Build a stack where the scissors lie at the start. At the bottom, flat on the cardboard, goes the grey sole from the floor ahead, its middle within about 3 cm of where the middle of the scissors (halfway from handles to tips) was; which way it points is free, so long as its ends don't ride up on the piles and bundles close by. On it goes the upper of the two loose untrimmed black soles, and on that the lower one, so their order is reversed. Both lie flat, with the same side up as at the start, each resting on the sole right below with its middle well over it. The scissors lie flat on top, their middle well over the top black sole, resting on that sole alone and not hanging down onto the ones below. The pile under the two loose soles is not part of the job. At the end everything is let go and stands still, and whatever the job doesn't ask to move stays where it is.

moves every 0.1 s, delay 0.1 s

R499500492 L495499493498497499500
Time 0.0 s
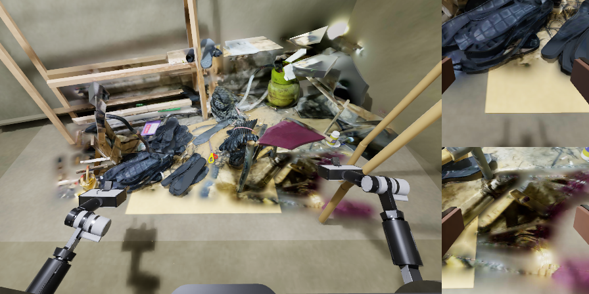C549 R620697396500568573600500500074e626659256 L385707374499566575600503500074e381662233 E500548

R497500484 L491499485496493498500
R495501468 L484499472493487497500
R493502455 L477499461490482495500
R492504446 L475498457489480494500
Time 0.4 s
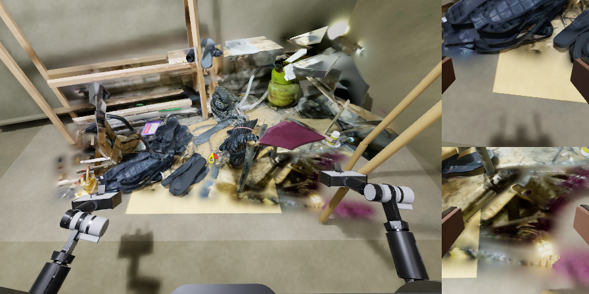C549 R622698386501568574600500499074e628661246 L382708367491573568599500514074e388663233 E500548

R491503440 L474497455489479494500
R490505437 L473496455489479495500
R490504437 L473497454488479495500
R490503437 L475497458489480494500
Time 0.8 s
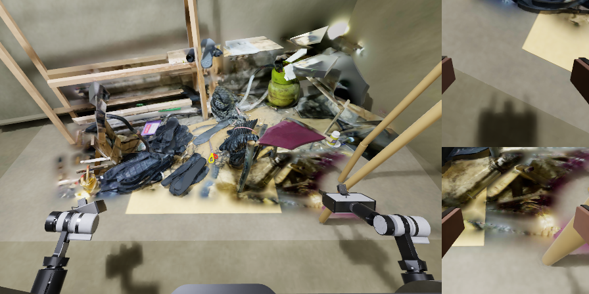C549 R617699357501567574600500499074e627660218 L368707344477587544587498549074e399663230 E500548

R490504437 L476497461490481495500e500500505
R490505437 L482498472493486497500e494500503
R490504437 L489498483496492498500
R490504436 L495499492498496499500
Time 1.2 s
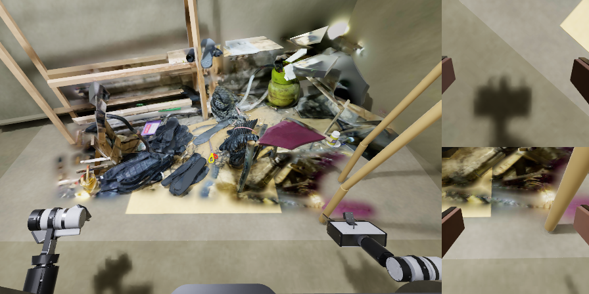C549 R613699330501567574600500499074e626652191 L361707330474593528574500567074e400663232 E500548

R490504437
R490504441
R491503448 Le492500498
R494503462 Le491500498
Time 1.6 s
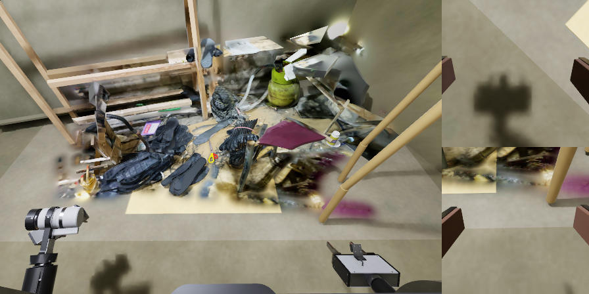C549 R609700308501567574600499499074e624639171 L360706330474593527573500568074e400663232 E500548

R496502476
R498501489e492491490
R500501497e494498497
hold
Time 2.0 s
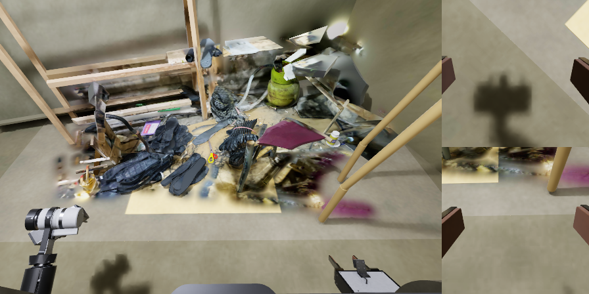C549 R608701299501568574600500499074e621632162 L360706330474593527573500568074e399663232 E500548

hold
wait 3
B505502495
B509503489
B514504484
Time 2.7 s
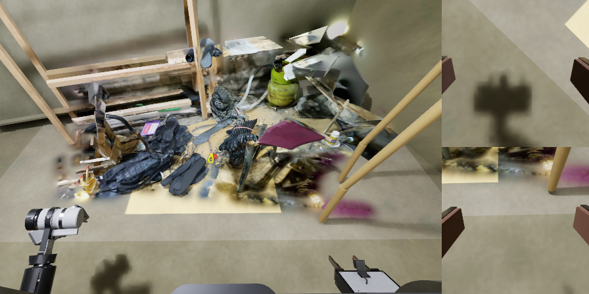C549 R608701299501568574600500499074e621632162 L360706330474593527573500568074e398663233 E500548

B518505482
B519506480
B520506480
B520507480
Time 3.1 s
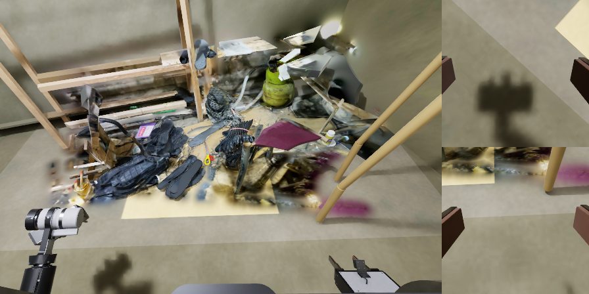C549 R601696300501568574600500499074e614627162 L354702331474593527573500568074e392659232 E500548

B519507480
B519507480
B519506479
B519506479
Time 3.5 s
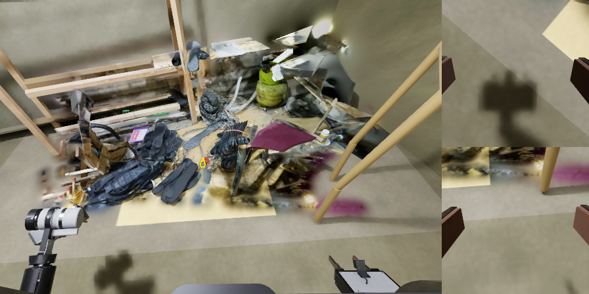C549 R603700300501568574600500499074e617631163 L355706330474593527573500568074e394663232 E500548

B520506479
B520506479
B520507479
B520507480
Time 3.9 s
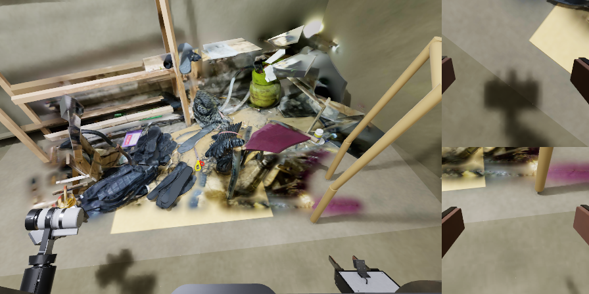C548 R601700299502568573600500497074e611631161 L354706334475593528574500567074e390663235 E500548

B519507479
B519507479
B519506479
B519506479
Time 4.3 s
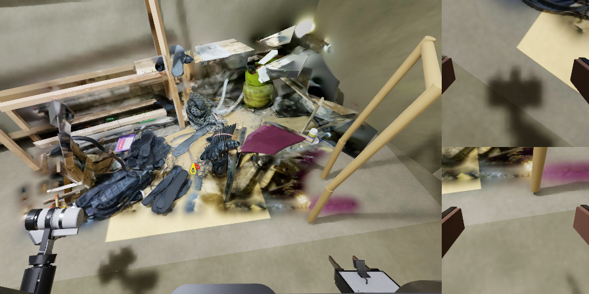C549 R603701297502568573600500498074e615632159 L356707329474593528574500568074e393663230 E500548

B519506479
B520506480
B520507480
B520507480
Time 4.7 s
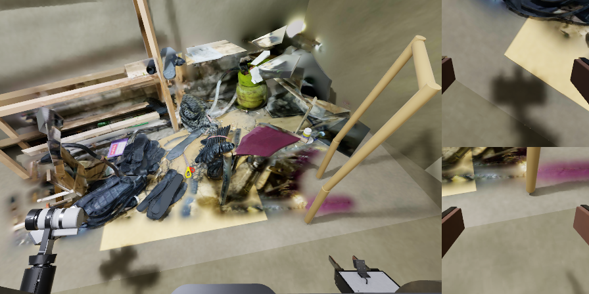C548 R606703300501568574600500499074e618634163 L358708331474593527573500568074e396665233 E500548

B519507479
B519507479
B519507479
B519506479
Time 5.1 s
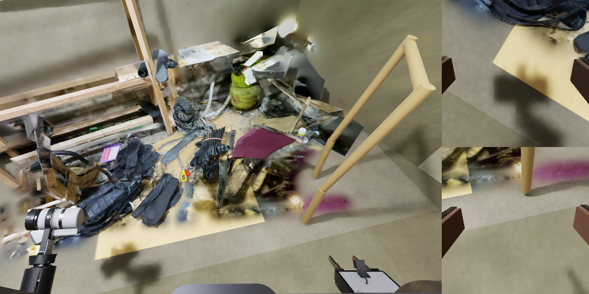C548 R605701300501568574600500499074e618632163 L357707331474593527573500568074e395664233 E500548

B519506479
B519506479
B519507479
B519507480
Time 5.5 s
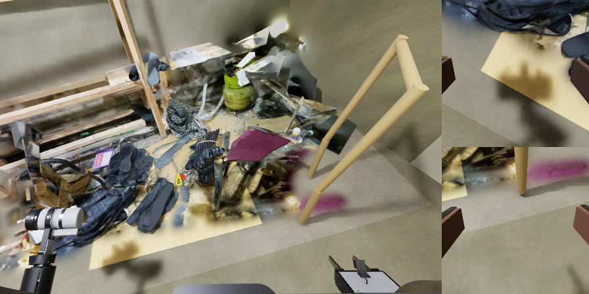C548 R601697303501568574600500499074e614628166 L353703334474593527573500568074e392660235 E500548

B519507480
B520507479
B520507479
B520506479
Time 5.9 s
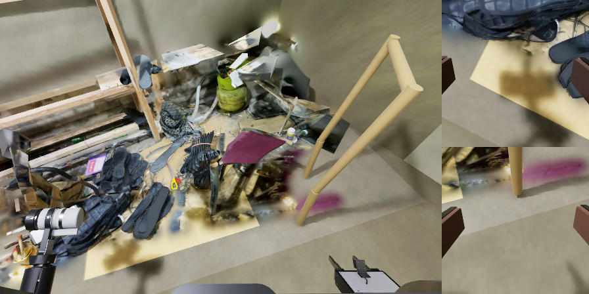C548 R602701298501568574600500499074e616632161 L355707328474593527573500568074e393664230 E500548

B519506479
B519506479
B519506479
B519506479
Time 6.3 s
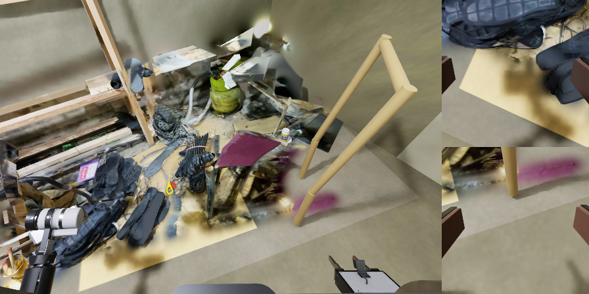C549 R605702301500568574600500500074e620633164 L357707329474593527572500569074e396664231 E500548

B519506480
B520506480
B520505479
B520505479
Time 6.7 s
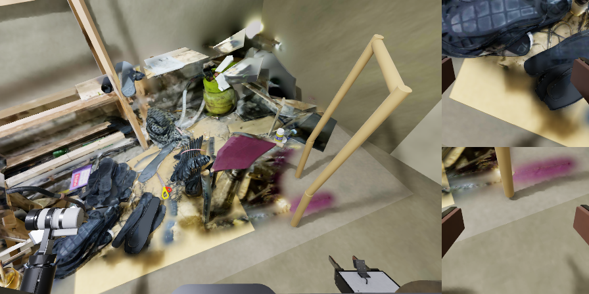C549 R602702294502568573600500498074e614633157 L355708326474593528574500567074e392665228 E500548

B520505479
B520505479
B520504479
B520504480
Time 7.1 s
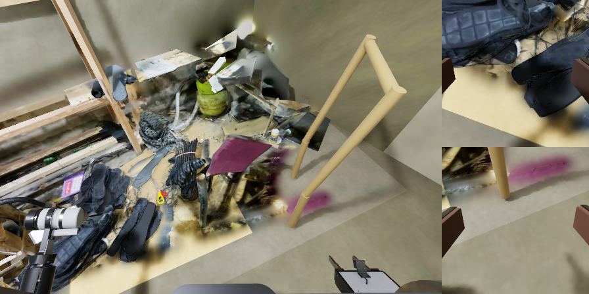C549 R603703301501568574600500499074e617634164 L355709331474593527573500568074e394666233 E500548

B520504480
B520504479
B520504479
B520505479
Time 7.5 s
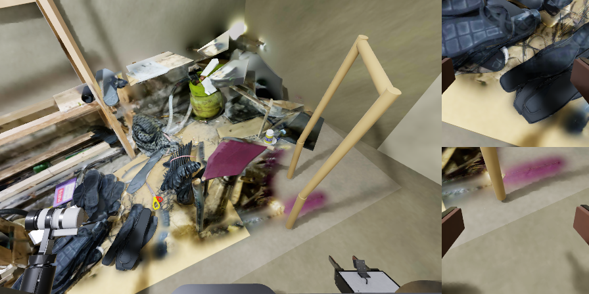C549 R599699296501568574600500499074e613630159 L352704327474593527573500568074e390661229 E500548

B520505479
B520505479
B520505480
B520504479
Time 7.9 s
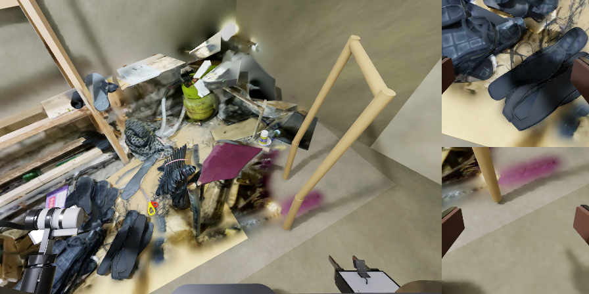C549 R603702296502568573600500498074e615633159 L356708329474593528574500567074e393665230 E500548

B520504479
B520504479
B520504479
B520505480
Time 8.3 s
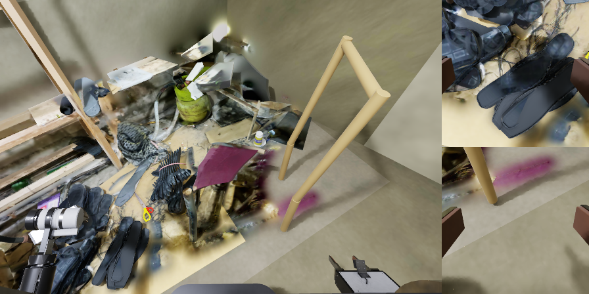C549 R602701298501568574600500499074e616632161 L354707327474593527573500568074e393664229 E500548

B520505480
B520505480
B520505479
B520504479
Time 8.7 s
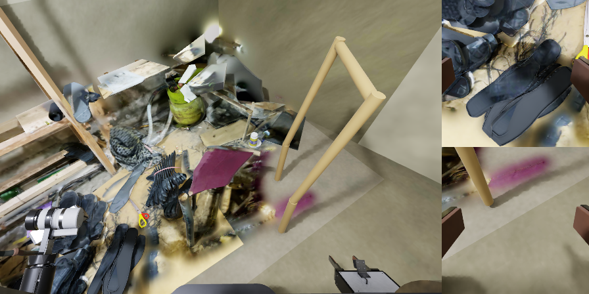C549 R605703302500568574600500500074e620635165 L357709331474593527573500569074e396666233 E500548

B520504479
B520504479
B520505479
B520505479
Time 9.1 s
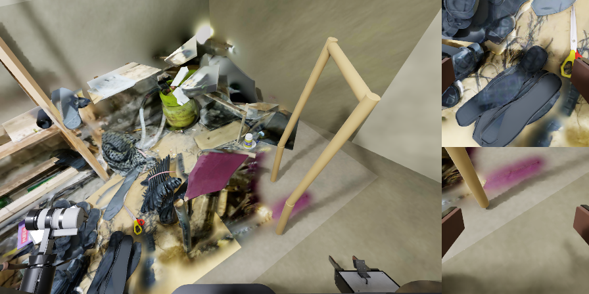C549 R606702297501568574600500499074e620633160 L358708327474593527573500568074e397665229 E500548

B520505479
B520505479
B520505480
B520505480
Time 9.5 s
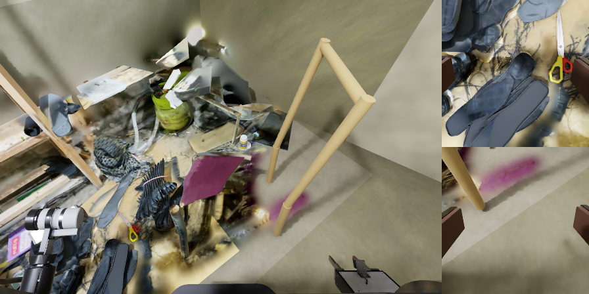C548 R602700299502568573600500498074e614632161 L355706332475593528574500567074e392663233 E500548

B520505479
B520504479
B520504479
B520504479
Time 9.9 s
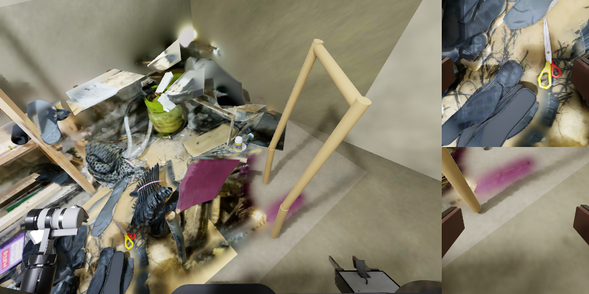C549 R598702299501568573600500498074e611633162 L351708331474593527574500568074e389665232 E500548

B520505479
B520505479
B520505479
B520505479
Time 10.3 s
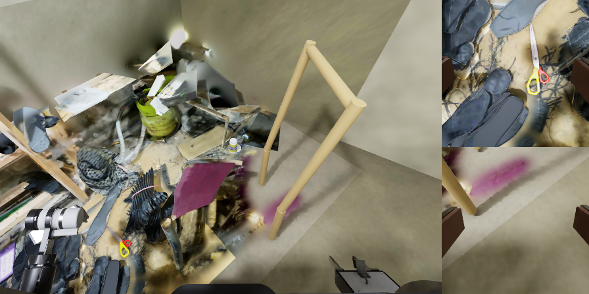C548 R601699298501568573600500499074e613630161 L353705330474593527574500568074e391662231 E500548

B520505480
B520505479
B521505480
B516504485
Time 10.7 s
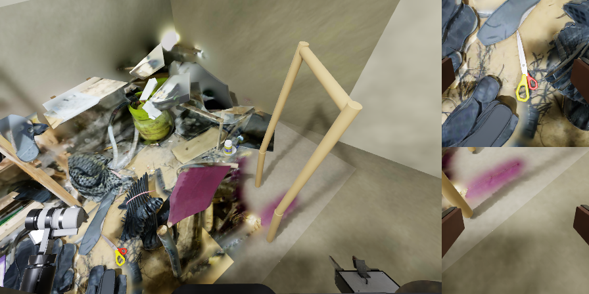C548 R602701301501568573600500499074e616632164 L355707331474593527573500568074e393664233 E500548

B511502490
B506501494
hold
hold
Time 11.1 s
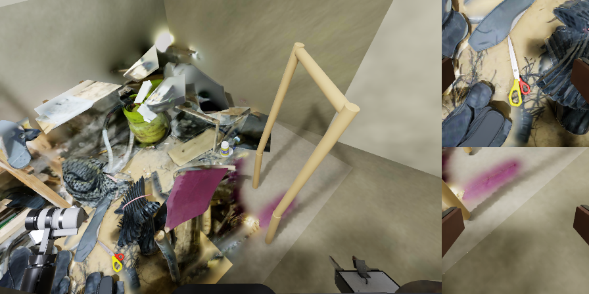C549 R604704296500568574600500500074e619635159 L356709324474593527572500569074e395666226 E500548

hold
hold
hold
R500507500e500507500 L500507500e500507500
R500514500e500514500 L500514500e500514500
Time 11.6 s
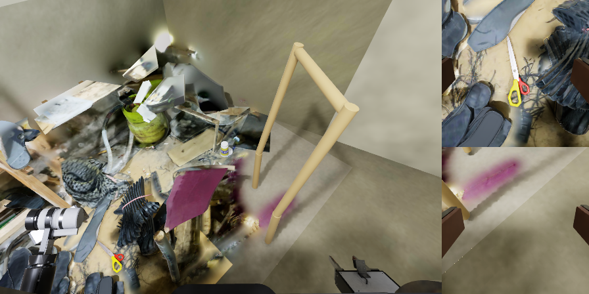C549 R604704296500568574600500500074e619636159 L356710324474593527572500569074e395667226 E500548

R500517500e500518500 L500517500e500517500
R500517500e500518500 L500517500e500517500
R500518500e500518500 L500518500e500517500
R500518500e500518500 L500518500e500518500
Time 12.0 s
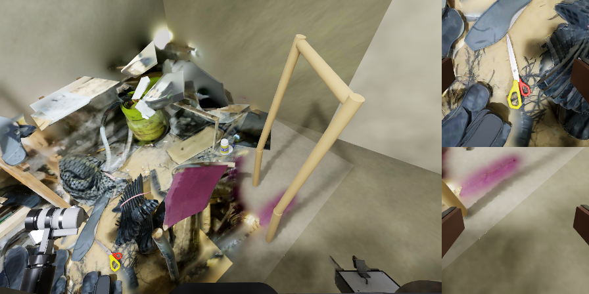C548 R601699301501568574600500499074e614630164 L353704332474593527573500568074e391661233 E500548

R500518500e500518500 L500517500e499518500
R500517500e500517500 L500517500e500517500
R500517500e500517500 L500518500e500517500
R500518500e500518500 L500518500e500517500
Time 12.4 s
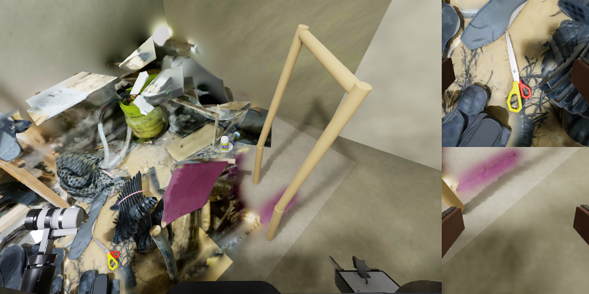C548 R601698301501568573600500499074e614629164 L353704332474593527573500568074e391661233 E500548

R500518500e500518500 L500518500e500518500
R500517500e500518500 L500518500e500518500
R500517500e500518500 L500517500e500517500
R500518500e500517500 L500517500e500517500
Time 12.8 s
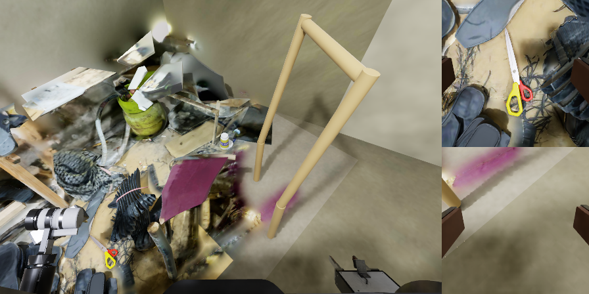C548 R601702299500568574600500500074e615634162 L353708328474593527573500569074e391665230 E500548

R500518500e499518500 L500518500e500517500
R500517500e500518500 L500518500e500518500
R500517500e500518500 L500517500e500517500
R500512500e500511500 L500511500e500511500
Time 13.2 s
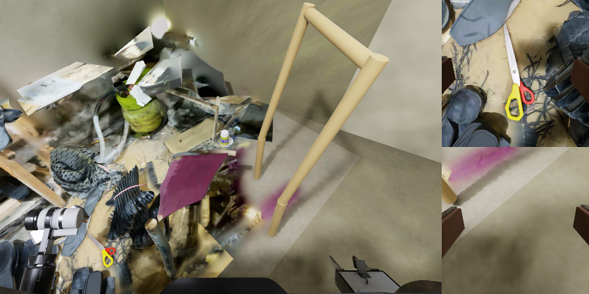C549 R603703299501568574600500500074e617633162 L355709328474593527573500569074e393664230 E500548

R499506500e500506500 L500506500e500505500
R499503500e500504500 L500503500e500504500
R500502500e500504500 L500503500e500505500
R500502500e500505500 L500503500e500505501
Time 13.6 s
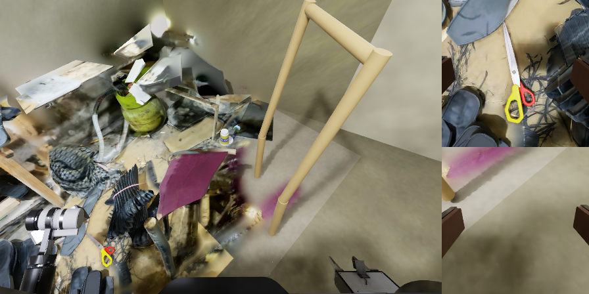C548 R600703304501568573600500500074e614633167 L352708333474593527573500569074e391665235 E500548

R500504500e500504500 L500503500e500504500
R500503500e499504500 L500503500e500503500
R500502500e499504500 L500503500e500504500
R500503501e500505500 L500503500e500505501
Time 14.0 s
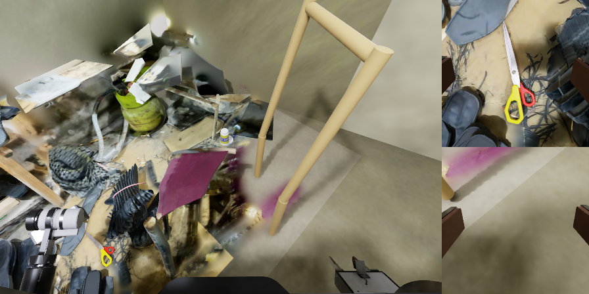C548 R600703304501568573600500500074e614633167 L352708333474593527573500568074e391665235 E500548

R500503501e500506500 L500503500e500506501
R500503500e500505500 L500503500e500505500
R500502500e500504500 L500503500e500504500
R500503500e500505500 L500503500e500505500
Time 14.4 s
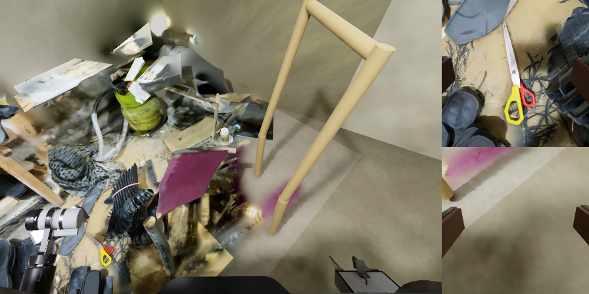C549 R603700297501568573600500499074e616631160 L355706328474593528573500568074e393662230 E500548

R500503500e500506500 L500503499e500506501
R500503500e500504500 L500503500e500504500
R500503500e499503500 L500503500e500503500
R500503500e499504500 L500503500e500504501
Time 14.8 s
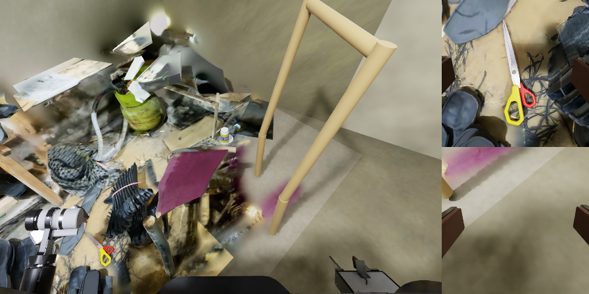C549 R603700297501568573600500499074e616631160 L355706328474593528573500568074e393662230 E500548

R500502500e500505500 L500503500e500505501
R500502500e500506500 L500503500e500506501
R500503500e500504500 L500502500e500504500
Re500502500 Le500501500
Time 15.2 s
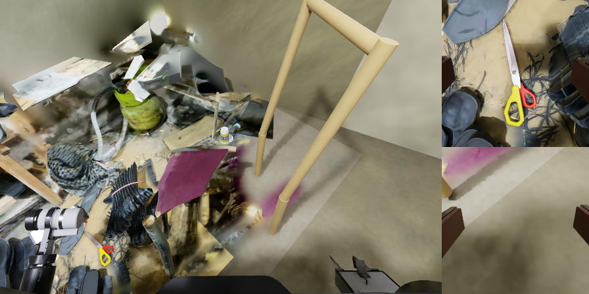C549 R603700302500568573600500500074e618631165 L355705330474593527573500569074e394662232 E500548

Re500502500 Le500501500
Re500502500 Le500501500
Re500502500 Le500501500
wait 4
L501508500499499498489
L501516499497497496489
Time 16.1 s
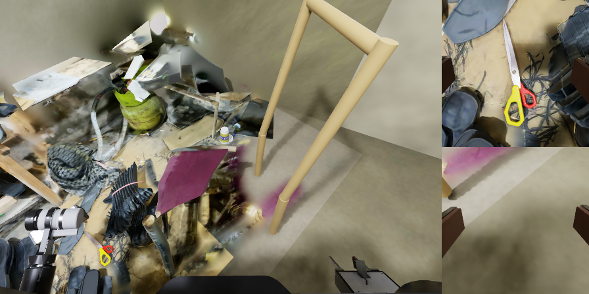C549 R603700302500568573600500500074e618631165 L355707330475593526572500569068e394662233 E500548

L501530499495493494484
L502542499493490492487
L502544498492490491484
L502543498492490491487e491500520
